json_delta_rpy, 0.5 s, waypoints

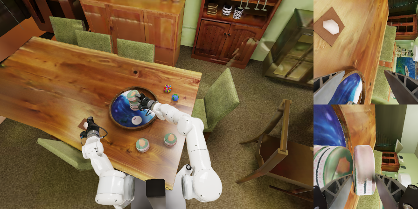R 686 166 171, 64 73 -26, 17 20 97, 35. L 464 451 197, 85 31 -43, 40 15 90, 68. Camera -117 -8 1259, 56 1 -83, -1 -100 -2

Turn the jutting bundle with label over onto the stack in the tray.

{"right": {"position": {"x": 0.3, "y": -0.3, "z": -5.8}, "rotation": {"roll": -0.1, "pitch": -0.2, "yaw": 0.1}, "grip": 0.85}, "left": {"position": {"x": 0.6, "y": -0.6, "z": -0.3}, "rotation": {"roll": -0.1, "pitch": 0.0, "yaw": -0.1}, "grip": 0.85}}
